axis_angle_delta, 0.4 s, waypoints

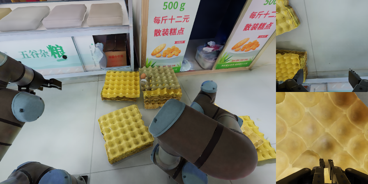R 346 -524 128, -2 -28 -96, 40 88 -27, 12. L 379 360 428, 47 -1 -88, 0 100 -1, 87. Camera -110 -49 920, 67 -3 -74, -5 -100 0

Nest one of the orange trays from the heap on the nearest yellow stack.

right position: -0.1 0.2 0.4; rotation: -0.61 -0.79 0.07 0.2; gripper: 0.0
